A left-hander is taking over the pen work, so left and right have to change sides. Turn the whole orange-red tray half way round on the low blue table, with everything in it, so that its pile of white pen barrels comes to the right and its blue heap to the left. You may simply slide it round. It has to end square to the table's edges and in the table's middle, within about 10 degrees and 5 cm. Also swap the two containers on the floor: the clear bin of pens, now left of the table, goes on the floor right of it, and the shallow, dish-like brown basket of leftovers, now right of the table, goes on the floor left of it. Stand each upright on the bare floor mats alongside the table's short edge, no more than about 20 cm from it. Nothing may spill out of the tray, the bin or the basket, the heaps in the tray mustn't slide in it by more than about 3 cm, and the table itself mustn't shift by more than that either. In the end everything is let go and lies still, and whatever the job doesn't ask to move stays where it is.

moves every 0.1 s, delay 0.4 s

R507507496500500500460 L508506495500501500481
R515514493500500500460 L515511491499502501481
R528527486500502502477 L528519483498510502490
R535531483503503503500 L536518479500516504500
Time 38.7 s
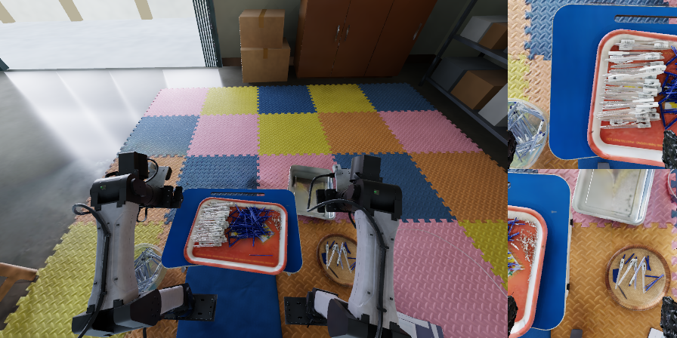C551 R561638332501589545600500499094 L423640336500589545600501499094

R541536480504505506500 L536517477500522506500
R544539481506507508500 L534516479499527507500
R546542483506509510500 L531517482498530508500
R547544484506510511500 L530519482497533508500
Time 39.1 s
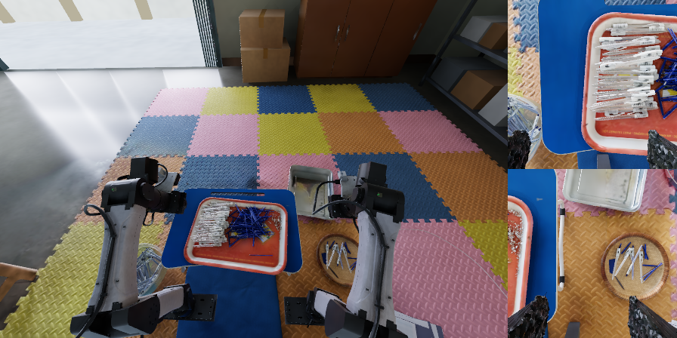C551 R570648327502592539600501491053 L430648332503592539599502489076

R546546486507510511500 L531519480497534508500
R547551487506511512500 L530518479497535508500
R544555487505512512500 L531518479497535508500
R543556488505513511500 L530519479497535508500
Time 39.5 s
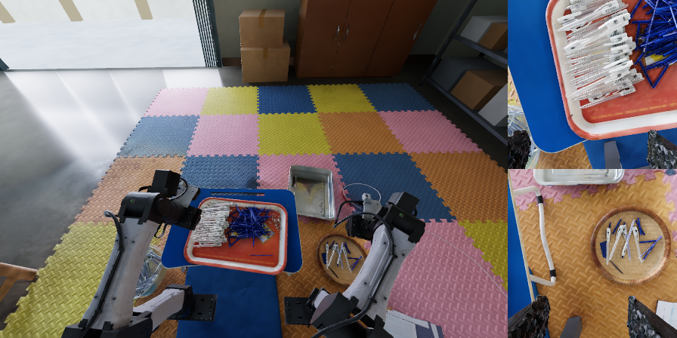C551 R587664316501593538596510473053 L442655325508594532592506460076

R541559488505514510500 L530520479496535508500
R540562488505515510500 L529521480496534508500
R537565489505516510500 L528523481495534508500
R535567490505517510500 L528527481494534508500
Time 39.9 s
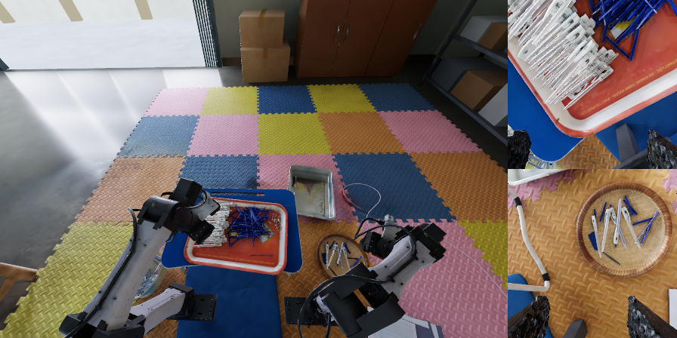C551 R602684308494593537587523455053 L453662318511597522571508430076

R530569491505518510500 L527530482493534509500
R528571491504518511500 L526531482494534508500
R523573492504516509500 L527535482494535508500
R521574492504514507500 L527539481494535508500
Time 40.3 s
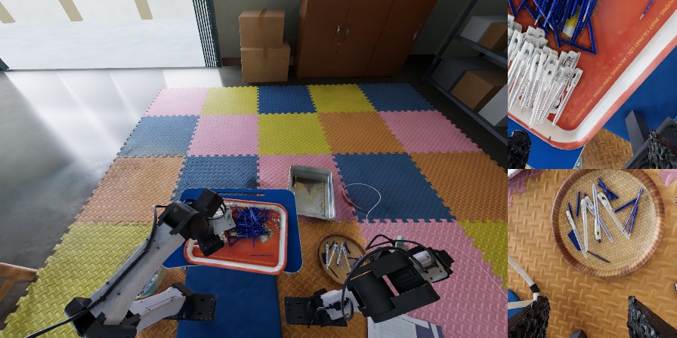C551 R614706301490592537574532441053 L462669311510599513540508409076

R520567496505509503500 L527545482495528506500
R519560498505506500500 L526549483496520504500
R519547501506504498500 L521544487498511502500
R516538502506502497500 L519538491500506500500
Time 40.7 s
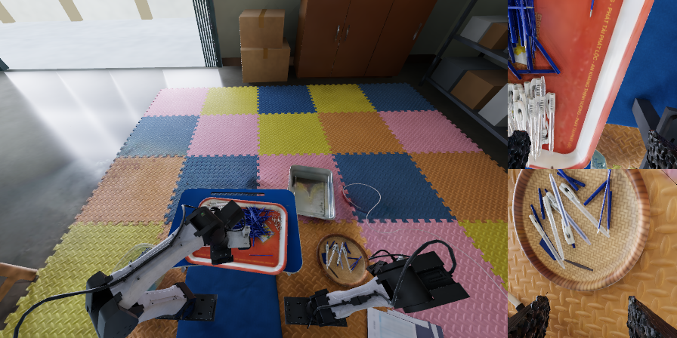C551 R620732295485592537559539429053 L472680305504600503505503400076

R512526502506502498500 L514526495
R508518503505501499500 L510519497
R505508504505501500500 L506510498
R502503505505500501500 L502506498
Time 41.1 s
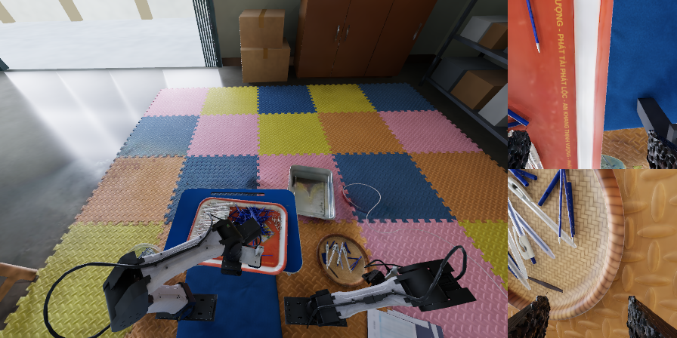C551 R623751292486591538556539427053 L478695300500600499487499401076

R500501505505500502500 L499503497
R498501504505500503500 L496503496499499503500
R497501504505500503500 L495503495498499503500
R496501504505500503500 L495503495498499503500
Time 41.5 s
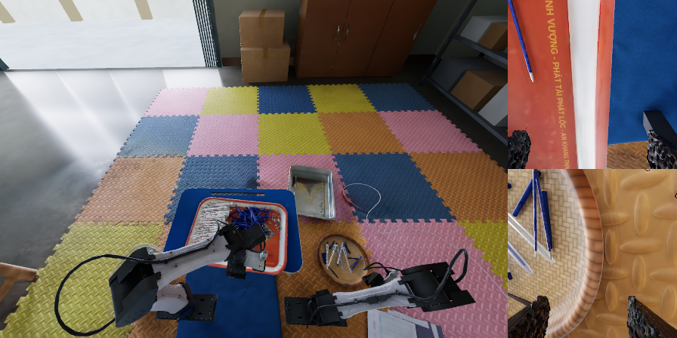C551 R626755292489592539557538427053 L482699300503600501486501401076

R495501504504500503500 L495503495498499503500
R495501504504500503500 L495503494498499503500
R495501503504500504500 L495503494498499503500
R494501503504500504500 L495503494498499503500
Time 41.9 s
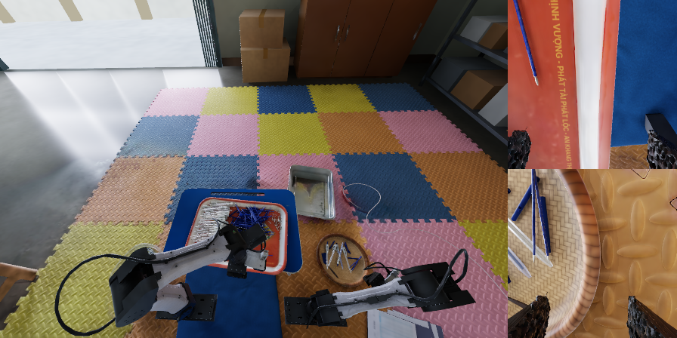C551 R627755292490592539557537427053 L482699300503600501487502401076

R494501503504500504500 L495503494498499503500
R494501503504500504500 L495503494498500503500
R494501503504500504500 L495503494498500503500
R494501503504500504500 L495503494498500503500
R494501503504500504500 L495503494498500503500
R494500502503500503500 L495503494498500503500
R494499501502500503500 L495503495498499503500
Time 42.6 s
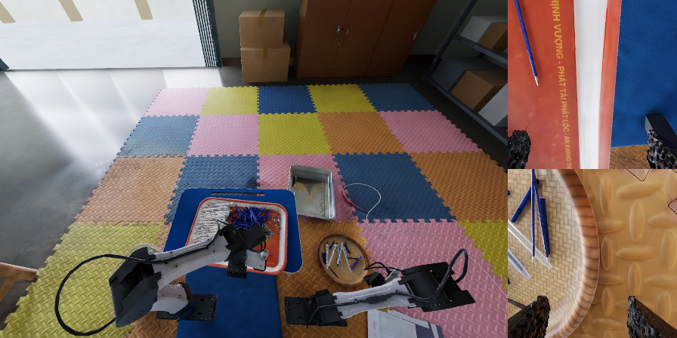C551 R627756292490591539557537427053 L482699301503600502487502401076

R494499501501500503500 L495502496498499503500
R494499500 L496501497498499503500
R494499500 L496501497
R494499500 L496500497
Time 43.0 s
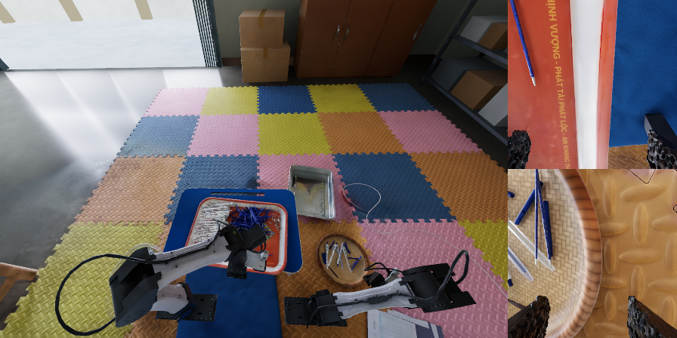C551 R627756293490590542557540428053 L482700300503600501487502401076

R494499500 L496499497
R494499500 L496499498
R495500500 L496499498
R496500500 L496499498
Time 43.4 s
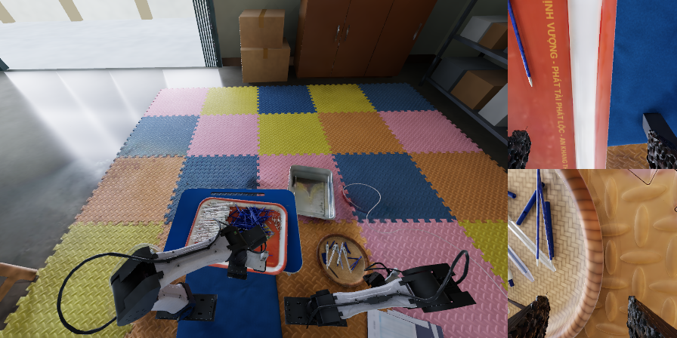C551 R627756293490590542557540428053 L482700300502600501487501401076

R498500500 L496499498
L496499498
L496499498
L497499498
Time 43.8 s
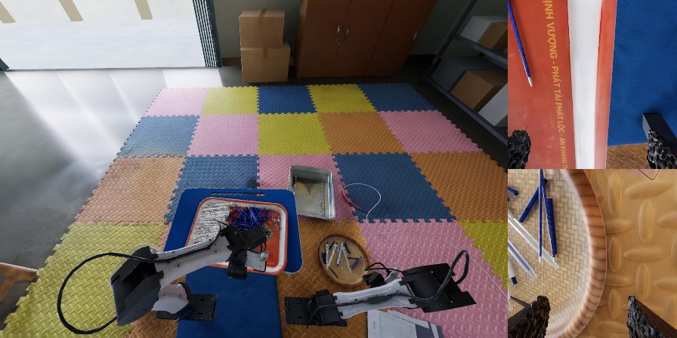C551 R626756293488590542556541428053 L482700300502600501487501401076

L498499499
hold
hold
hold
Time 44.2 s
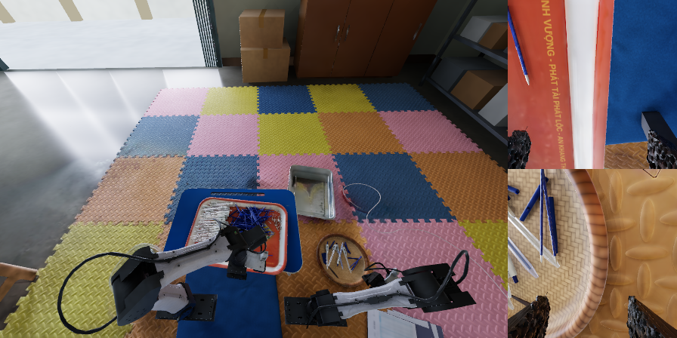C551 R626756293488590542556542428053 L481700299501600500487500401076

R500507503 L501504501
R502514507 L501510502
R502520510 L501516503
R504522513 L502520504
R506520515500501497500 L504520505502500498500
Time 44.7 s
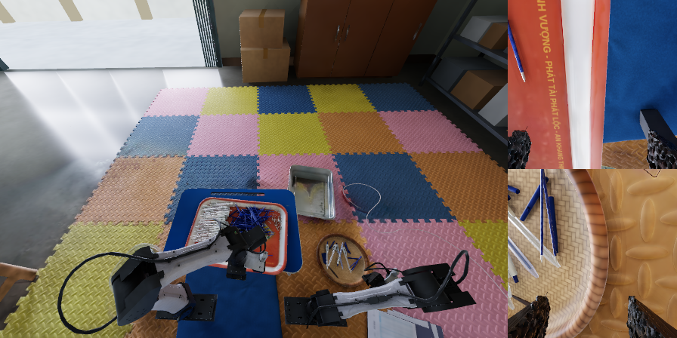C551 R625756293487590542556542428053 L481701299500600499487499401076

R507518516500501496500 L506518506503500496500
R508514514501501495500 L507515506503500496500
R509511512501501495500 L507513506503500496500
R509508510501501496500 L507510506502500496500
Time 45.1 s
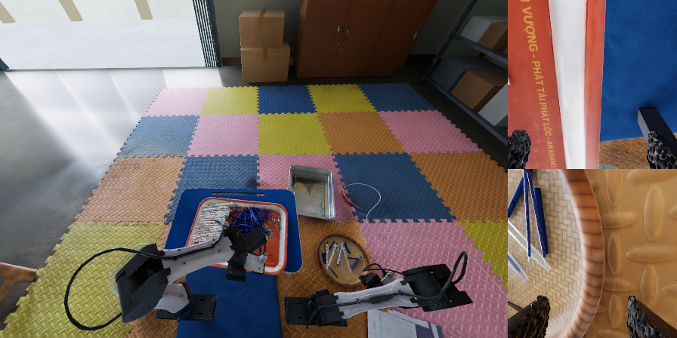C551 R624763294484589542554544428053 L480705298497600497487497401076

R509506510501501496500 L505508505502500497500
R508504509501501496500 L505506504502500497500
R506503508500501496500 L504505504502500497500
R506502508500500496500 L503505503502500497500
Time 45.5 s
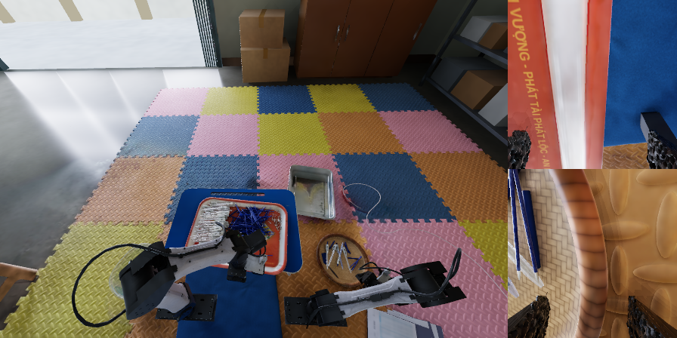C551 R624767296484589542554543428053 L480709299498600498487498401076

R506502508500500496500 L503504503
R505502508500500496500 L503503503
R505502508500500496500 L504502504
R506502508500500496500 L504502504
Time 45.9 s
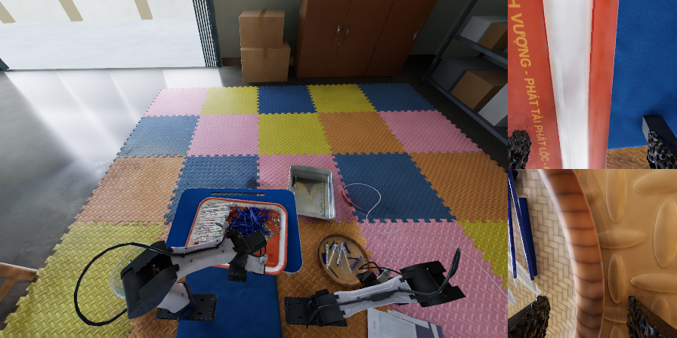C551 R624768297485589542554543428053 L480710299498600498487498401076

R505502508500499496500 L504502504
R505502508500499496500 L504502504
R505502508500499496500 L504502504
R505502508500499496500 L503502503
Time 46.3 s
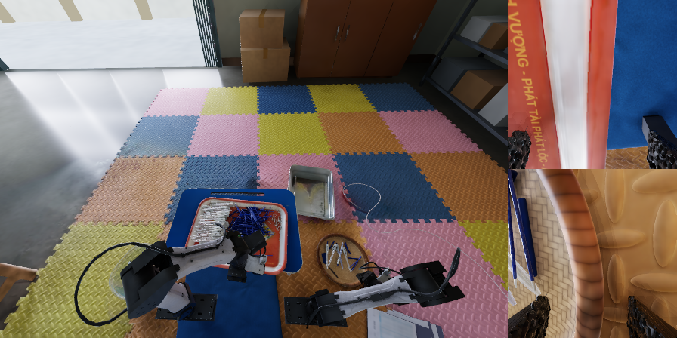C551 R624768297485589542553543427053 L480710299498600498487498401076

R505502508500499496500 L502502502
R505502508500499496500
R505502508500499496500
R505502508500499496500
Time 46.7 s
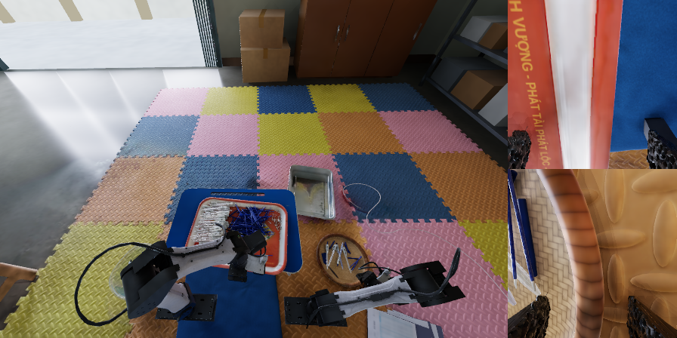C551 R624768297485589542553543427053 L481710299500600499487499401076

R505502508500499496500
R505502508500499496500
R505502508500499496460 L499500501500500500460
R505502508500499496460 L499499501500500500460
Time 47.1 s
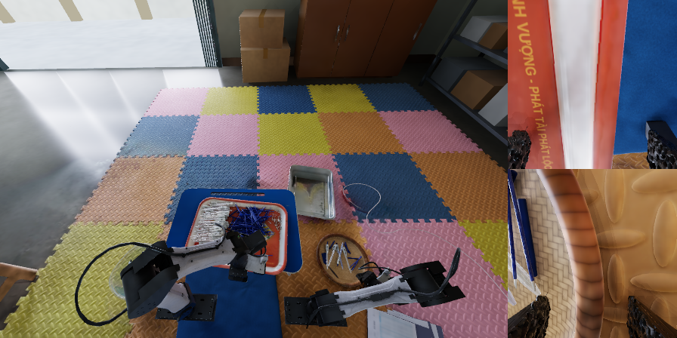C551 R624768297485589542553543427053 L481711299501600500487500401076

R505502507500500496468 L499499500500500500460
R505502503500500497487 L500499500500501500463
R504503498499499497492 L500499500500501500473
R505504496498499497493 L500499500500500500475
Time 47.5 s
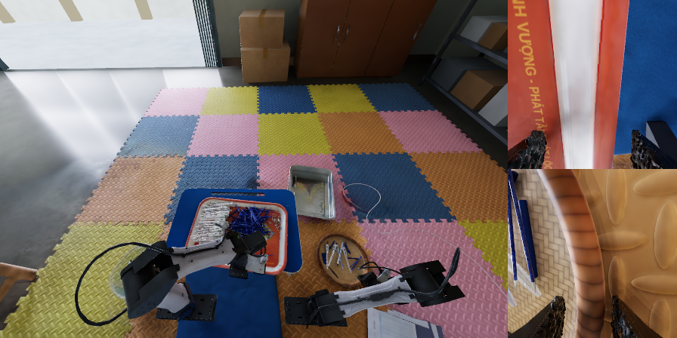C551 R624768298485589543554543428014 L481711300501600500488500401037

R505504496498499497493 L500499500500500500475
R505504496498499497493 L500499501500501500475
R505504496498499496493 L503498502500498500490
R505504496498499496493 L506497503500496500490
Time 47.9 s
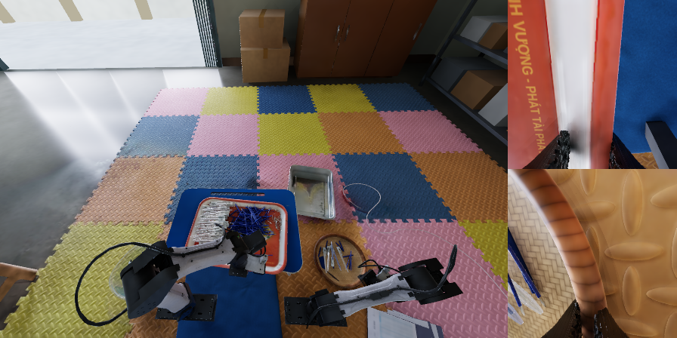C551 R624767300485588544553545428009 L481711299501600499488500401025

R505504496498499497493 L511495506500491500490
R505504496498499497493 L516493509500487500490
R505504496498499497493 L522493513500481500490
R505504496498499497493 L524492513499477500490
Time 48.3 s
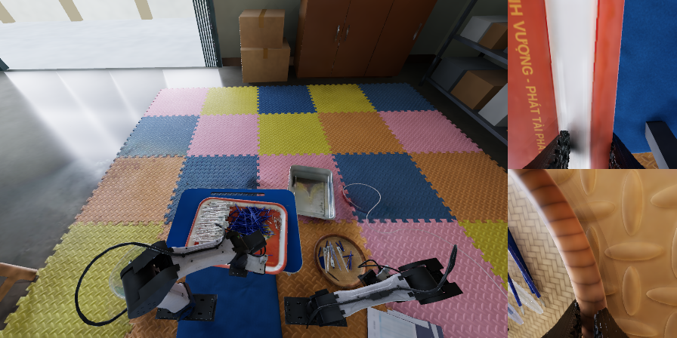C551 R624767300485588544553545428009 L481711299501600499488500401025

R505504496498499497493 L526493516498471500490
R505503496498499497493 L527494517497467500490
R504503497498499497493 L527495520496463500490
R505504497498499497493 L525495522495460500490
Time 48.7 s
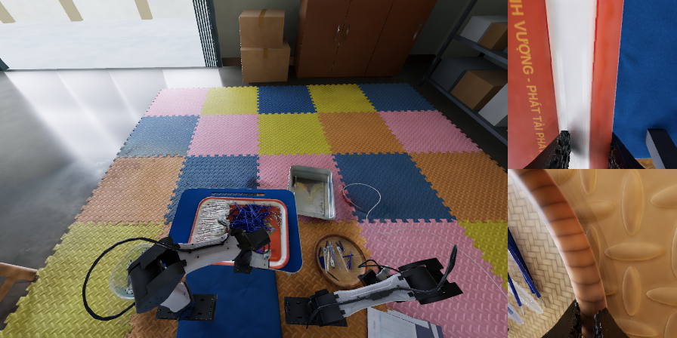C551 R624767300485588544553545428009 L487710304501600502497502400024

R504499497498499497493 L522495525494458500490
R504495496498499497493 L519495526493456500490
R503485497498499497493 L516496528491456500490
R502475497498499497493 L514497528491455499490
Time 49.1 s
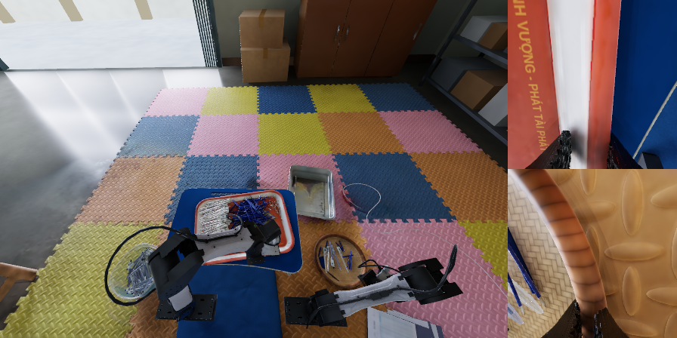C551 R624767300485588544553545428009 L497710313501600507521506402023

R501458498498499497493 L510497527490456498490
R501441500499500497493 L508497526490456498490
R500426505501499498493 L505496524490456497490
R495420507 L503496523490456496490
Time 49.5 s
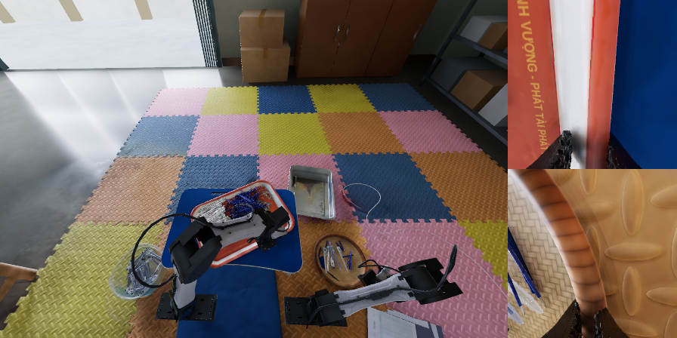C551 R624767299485589543554544428009 L505710327500600509552508415023

R489421508502496504493 L500495521490456495490
R482423508501493506493 L499495522490455495490
R480425509500490508493 L497495523491455494490
R484422512500487507493 L496495523492456493490
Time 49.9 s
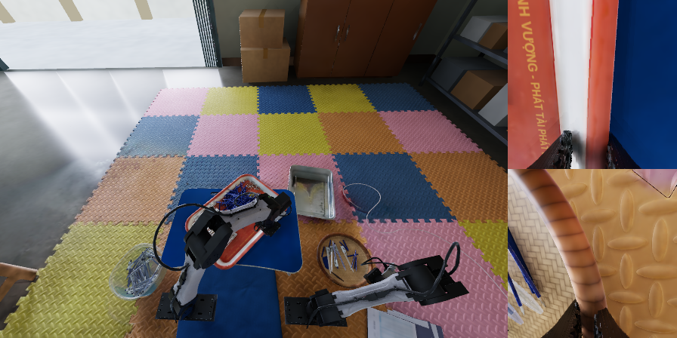C551 R628751299493591541558538427009 L507709340497599509577509437022

R489419514501485506493 L494495523492457493490
R488417513501484506493 L494494525493457492490
R481417512501484506493 L492494525493457492490
R474418511500484507493 L491494524494457492490
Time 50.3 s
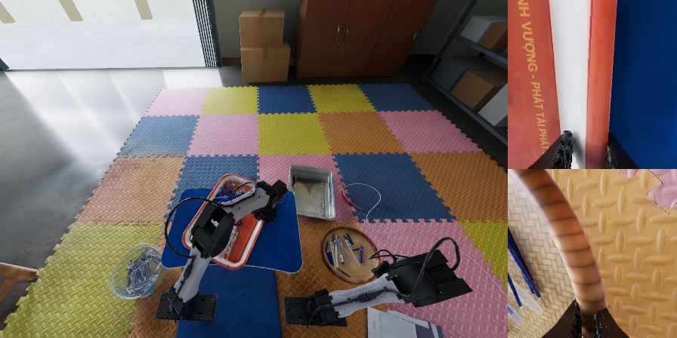C551 R628732301488591540563538432009 L503709352494600508594508467022

R461420512500483508493 L489494522495457491490
R452421513499483508493 L488494521495457491490
R438430514499483507493 L486493520496457491490
R429438514499483507493 L485493521497457490490
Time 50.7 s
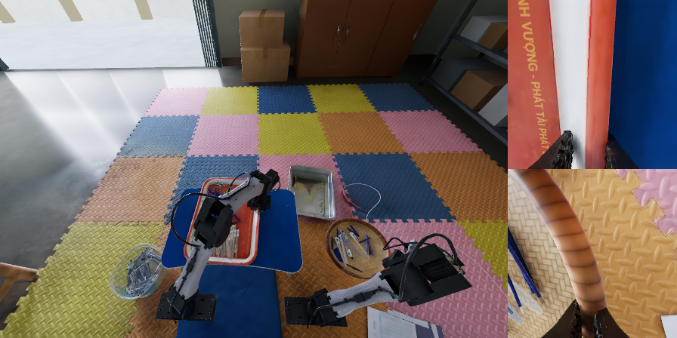C551 R631712307484591538574537443009 L497708363492600506600508500021

R423452513500483507493 L483493519498458490490
R419464511499484507493 L482494518498458490490
R416475508498485508493 L485495517499459490490
R417479508498486507493 L488496517500460491490
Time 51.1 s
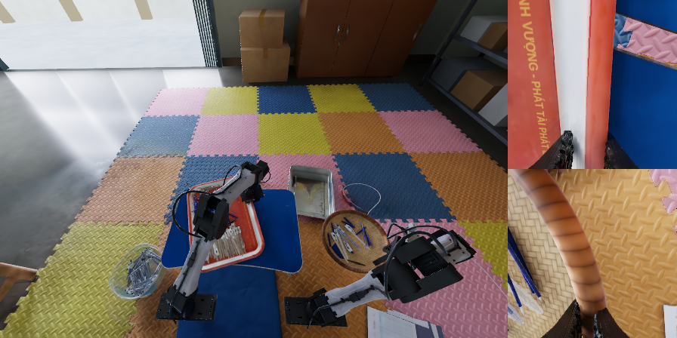C551 R624697313477591534582537456009 L489707371491600503595508530021

R420480507499487506493 L494497517501462491490
R423481506499488505493 L499496517502462491490
R424482504499490505493 L501496516503464491490
R425484502499491505493 L502495516504464491490
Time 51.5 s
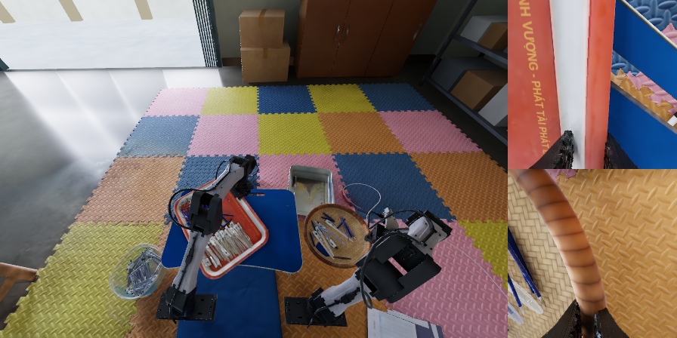C551 R604690321470591528589538473009 L477707377490600500580508560021

R426486498500494504493 L502494516505465491490
R428486496501496504493 L502494517506466491490
R430487492501500504493 L503495517507468492490
R431487491501503504493 L505495517507469492490
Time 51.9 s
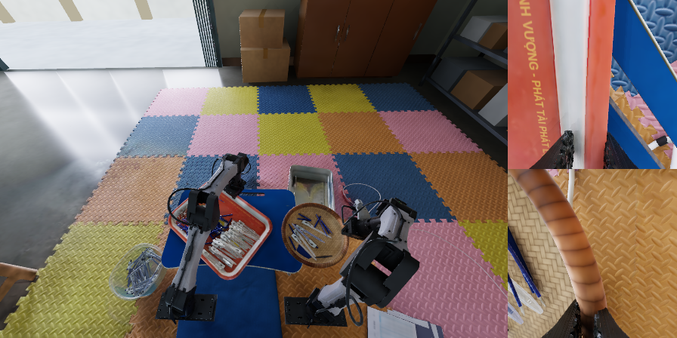C551 R582688326464591520592538490009 L470708379490599495560510579020

R437489489501506504493 L506495517507471493490
R443489489501507505493 L507495517508472493490
R454490491501508505493 L507496517508474493490
R462492493501509505493 L507496516508475494490
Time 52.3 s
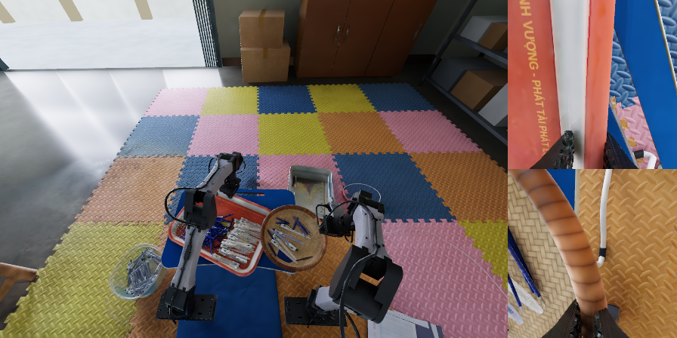C551 R560687326462592515593538501009 L465708380491599493540510591020

R473492495502508504493 L506495517509476494490
R480492496502507504493 L506493519510477495490
R489491498503506503493 L507491520511478495490
R493492499503505503493 L506490521511478495490
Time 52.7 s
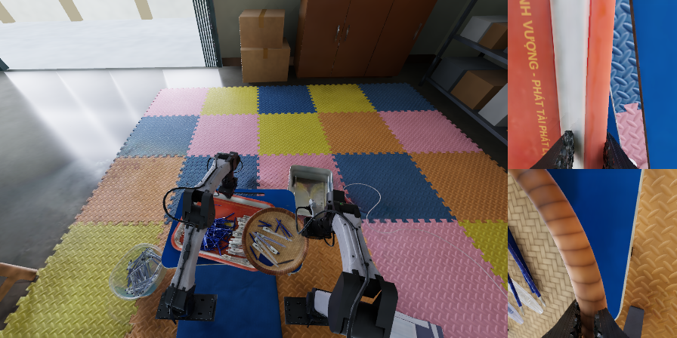C551 R541686324462591514592538501009 L463709380493599490522511597020

R495493498503504503493 L506490521511479495490
R495493497503503502493 L506490521512479496490
R495492497503502502493 L506490521512482496490
R495492496503502502493 L506490522512484496490
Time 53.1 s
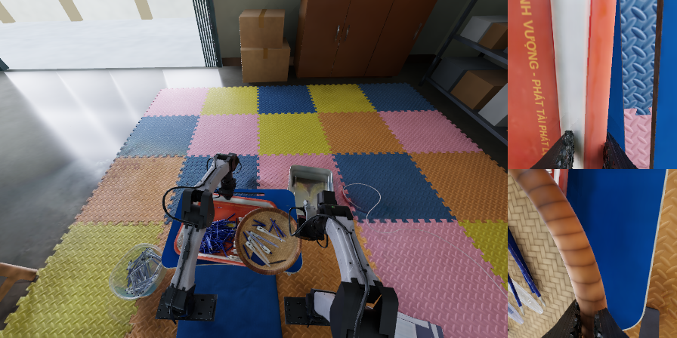C551 R537686323461591515592539497009 L463710379494599488513512598020

R495492496503502503493 L507490523512485496490
R495492497503502503493 L507490523512486496490
R495492497503502503493 L507490523512486496490
R495492497503502503493 L507490523512486496490
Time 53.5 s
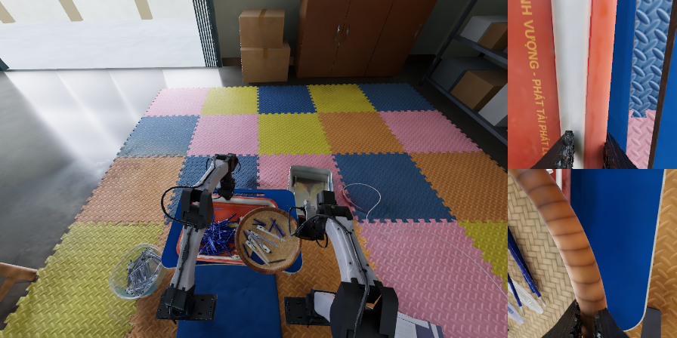C551 R537686324462591515592539496009 L462710378494599488507512599020

R495492497503502503493 L507490523512486496490
R495492496503502503493 L507490523512486496490
R495492497503501503493 L507490523512487496490
R495494498502501503493 L507490523512487496490
R495497498 L507490523512487496490
R495497498 L507490523512487496490
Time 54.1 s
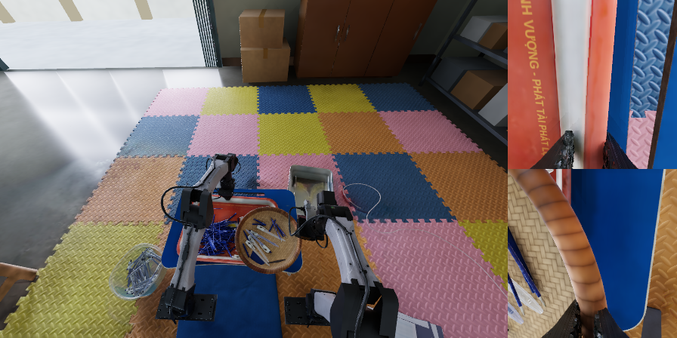C551 R537685323462591516592539496009 L462710378494599488506512599020

R495497499 L507490523512487496490
R495496499 L507490523511487496490
R495496499 L507490523511489497490
R495496499 L507490522511490497490
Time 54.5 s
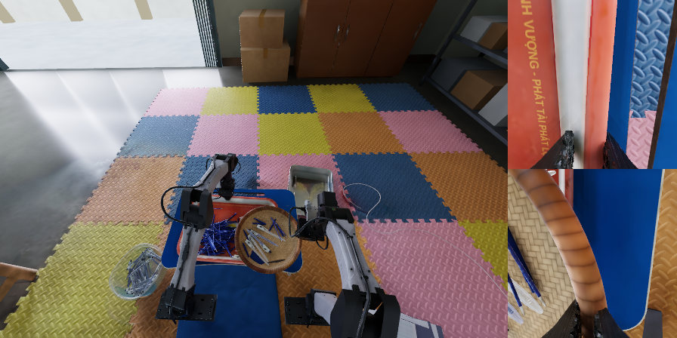C551 R537685323462591517592539495009 L462710378495599488506512599020

R495496499 L507490522511492497490
R495496499 L507490522511493498490
R496497499 L506490522511493498490
R496498499 L506490522511493498490
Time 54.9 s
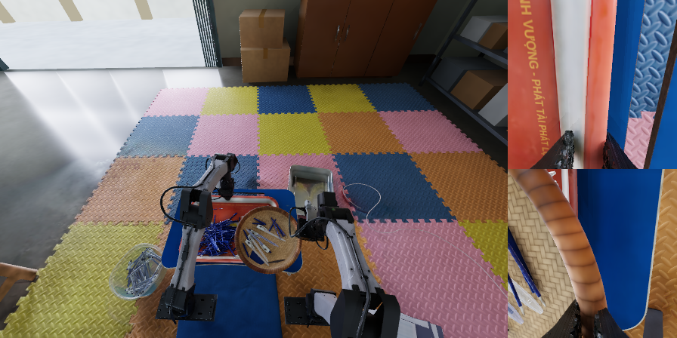C551 R537685323462591517592539495009 L462710379496599488501512599020

R497499499 L506490522511493498490
R498499500 L506490522511493498490
R498499500 L506490522511493498490
L506490521511494498490
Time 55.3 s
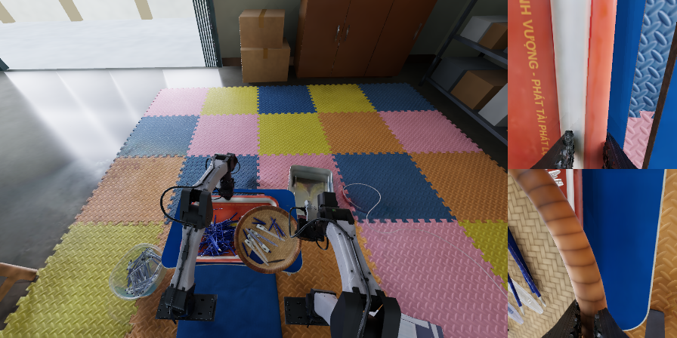C551 R537684323461590518591540495009 L462710379496599488501512599020

L506490521510495498490
L505491519509497498490
L504491517509498499490
L503491515508499499490
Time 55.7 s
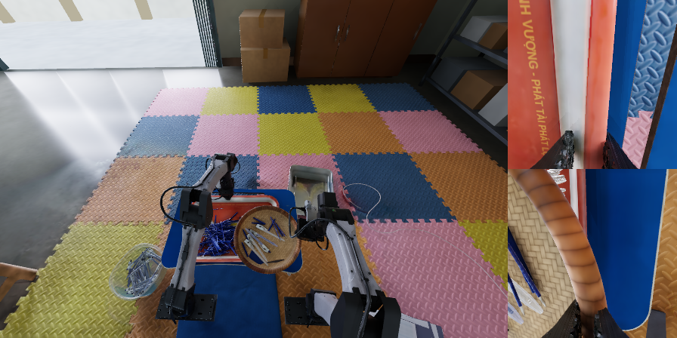C551 R537684323461590518591541495009 L463710379497599489498511599020

L503491514507500500490
L502491514507500500490
L502491514507501500490
L502491514507501500490
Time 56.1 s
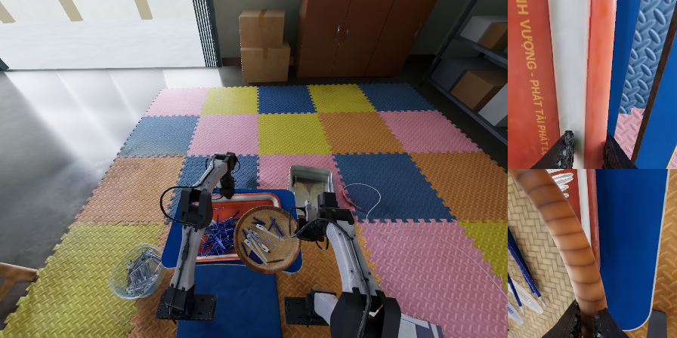C551 R536684323460590518591541496009 L464709381499600491494509599020

L502491514507501500490
L502489511507501500532
L502487510507501500532
L501486504505502500525
L497488487498506502500
L496485478494508503500
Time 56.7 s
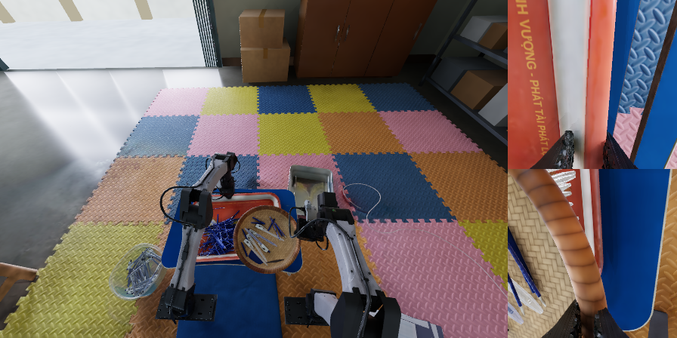C551 R536684323460590518591542496009 L464709382499600493492507599026

L493483467490509504500
L492475454489514505500
L491467444489519506500
L493468434493529507500
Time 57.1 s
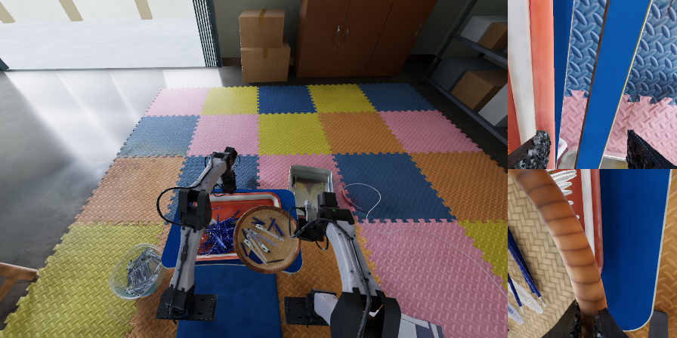C551 R536684323460590518591542496009 L466703391504599510486491599051

L496475431497538507500
L499487431500545508500
L501495439503548508500
L501500446504549509500
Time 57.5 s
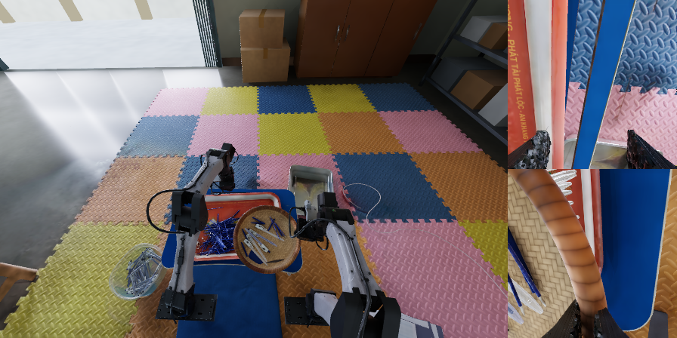C551 R536684323460590518591542496009 L465694387505599514488487598051

L501501447505550509500
L503501447506550509500
L503500446506551509500
L505500446506551508500
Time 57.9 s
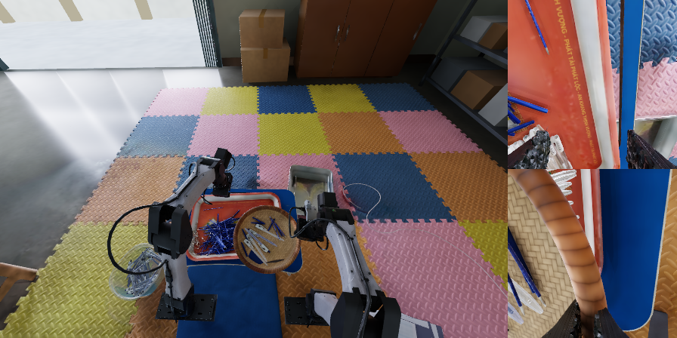C551 R536684323460590518591542496009 L465683369508597524520475595051

L506502445506551508500
L507505443506552508500
L509506442506552509500
L510507442507552509500
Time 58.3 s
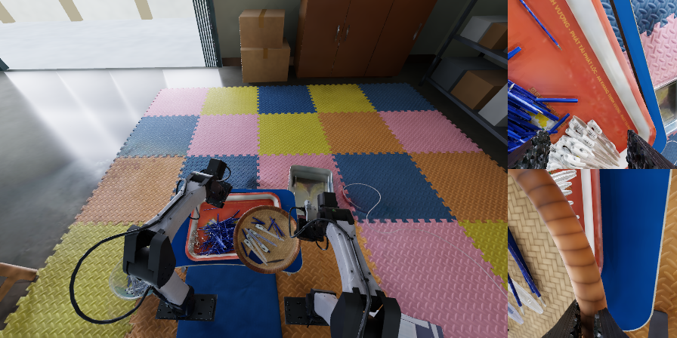C551 R536684323460590518591542496009 L465678360514593535547463580051

L511509442507552509500
L514514434507551509500
L518516426507550508500
L523527424502540508500
